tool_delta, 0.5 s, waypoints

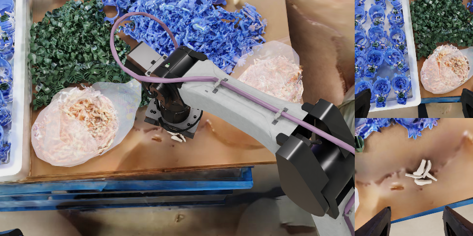R -10 772 279, -4 100 0, 94 4 -35, 50. L -352 542 284, 0 87 50, 100 1 -1, 90. Camera 854, 0 93 36, 100 0 0

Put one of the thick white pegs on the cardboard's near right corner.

R499508516494500500499
